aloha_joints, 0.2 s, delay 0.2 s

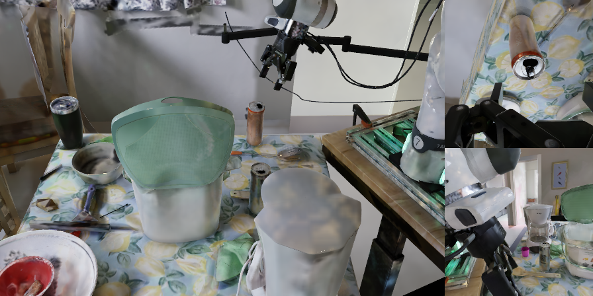R joints -35 4 -28 -141 47 146 -101, 270 -428 224, 40 3 -91, 0 100 3, 88. Camera 979 734 1010, -34 -72 -61, -91 42 0
[-0.607, 0.076, -0.496, -2.455, 0.826, 2.548, -1.770, 1.00]

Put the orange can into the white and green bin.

[-0.605, 0.112, -0.475, -2.453, 0.920, 2.591, -1.851, 1.00]
